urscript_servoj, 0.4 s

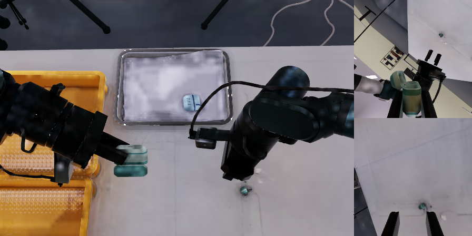R joints -83 -59 78 -96 82 -66 67, 305 -130 150, -26 23 -94, 92 -24 -31, 35. L joints -60 72 -46 -98 -40 -68 135, 295 95 314, -31 -85 -43, 77 4 -64, 22. Camera 131 -6 860, 39 -1 -92, -1 -100 0
servoj([-1.4503, -1.0340, 1.3656, -1.6670, 1.4356, -1.1454, 1.1721]) # right
rq_move(68) # right
servoj([-1.0450, 1.2559, -0.7945, -1.7133, -0.6952, -1.1885, 2.3547]) # left
rq_move(140) # left

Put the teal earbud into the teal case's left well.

servoj([-1.3570, -1.0007, 1.5019, -1.7423, 1.8516, -1.0496, 1.3341]) # right
rq_move(63) # right
rq_move(255) # left
